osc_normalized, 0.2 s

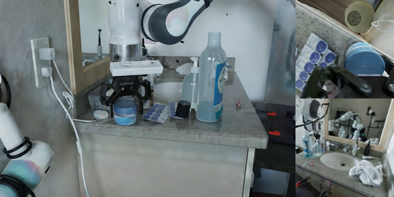R 577 402 20, 0 0 -100, 77 64 0, 87. Camera 248 1118 315, 33 -90 -29, -94 -35 0

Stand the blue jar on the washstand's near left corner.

[0.001, -0.002, 0.000, 0.000, 0.000, 0.000, -0.91]
